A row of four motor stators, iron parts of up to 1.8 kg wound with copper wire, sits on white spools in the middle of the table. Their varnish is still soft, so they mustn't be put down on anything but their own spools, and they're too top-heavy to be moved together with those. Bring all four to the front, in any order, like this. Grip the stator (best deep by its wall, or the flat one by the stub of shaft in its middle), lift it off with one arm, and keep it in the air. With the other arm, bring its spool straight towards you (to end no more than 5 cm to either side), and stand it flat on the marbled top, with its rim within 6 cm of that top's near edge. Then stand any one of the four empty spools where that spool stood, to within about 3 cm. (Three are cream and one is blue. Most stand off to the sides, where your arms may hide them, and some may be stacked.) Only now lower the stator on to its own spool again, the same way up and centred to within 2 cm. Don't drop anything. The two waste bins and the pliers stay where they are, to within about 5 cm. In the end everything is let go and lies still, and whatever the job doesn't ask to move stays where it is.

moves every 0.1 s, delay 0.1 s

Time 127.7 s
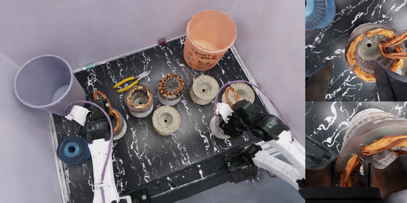C572 R584727288466592519553502585035 L442712287449584520538501592071

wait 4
R499505500
R498509500
R497516501
R497522501
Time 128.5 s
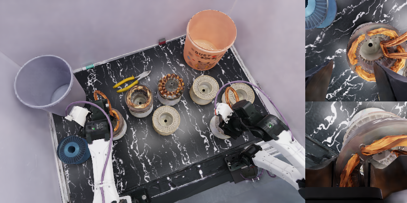C572 R585729288467593518553503585035 L442712287449584520538501592071

R496521503
R495516504
R494511506503501502490
R493508506504501502490
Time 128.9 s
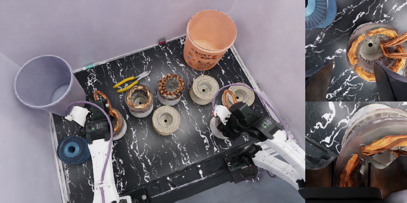C572 R585735287468593516553503585035 L442712287449584520538501592071

R494506506504501502523
R496505504503501502523
R497503503502501501522
R502512490493501498500
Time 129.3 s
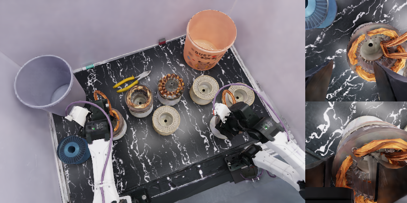C572 R582731293462588529553495584057 L442712287449584520538501592071

R506522483487501495500
R506522483487501494500
R506521483488501495500
R506510483490501497500
